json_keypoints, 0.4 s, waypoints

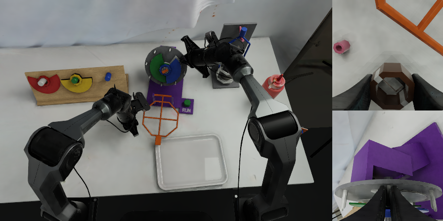R 521 -81 185, 48 52 -70, -48 -51 -71, 5. L 328 137 39, 6 1 -100, -88 -47 -6, 40. Camera -5 -8 871, 42 0 -91, -2 -100 -1
{"right": {"points": [463.0, -143.5, 269.5, 526.6, -74.4, 193.8, 514.5, -87.3, 176.1]}, "left": {"points": [320.6, 136.0, 159.2, 301.6, 122.7, 37.7, 354.3, 150.7, 41.1]}}

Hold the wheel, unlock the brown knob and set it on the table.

{"right": {"points": [463.9, -146.3, 268.8, 527.3, -79.1, 191.6, 517.5, -89.2, 177.4]}, "left": {"points": [319.1, 142.2, 135.7, 298.1, 130.1, 15.5, 342.7, 155.2, 16.0]}}
